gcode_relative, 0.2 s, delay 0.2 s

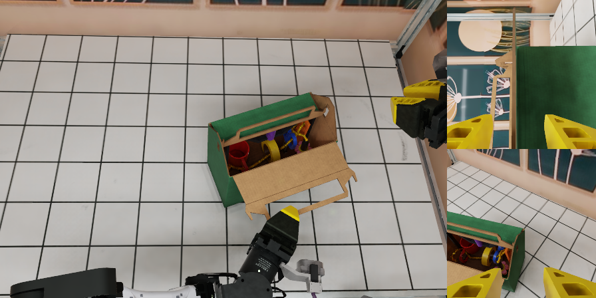R 332 -325 361, 71 52 -48, 59 -81 0, 30. L 193 -160 185, 84 -54 -3, -2 2 -100, 40. Camera 1 -4 859, 44 -5 -90, -3 -100 5

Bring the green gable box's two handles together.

T1 G91 G1 X0.0 Y0.0 Z0.0 A0.0 B0.0 C0.0 S30.3
T2 G91 G1 X0.0 Y0.6 Z1.1 A-0.1 B0.0 C0.5 S0.0
